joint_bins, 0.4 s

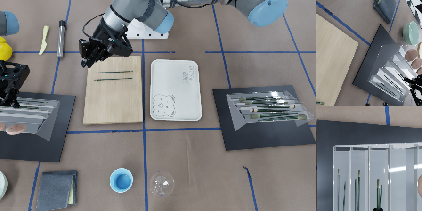R joints 51 -87 104 -66 110 -30, 517 -473 105, 26 -3 -97, 96 -11 26, 4. L joints -20 -145 -82 -130 -89 252, 409 -205 199, 32 -62 -72, 33 -64 70, 22. Camera 847 -13 808, -40 8 -91, 6 100 6

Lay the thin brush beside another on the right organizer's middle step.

128 128 128 128 128 128 0 130 118 140 159 119 81 61
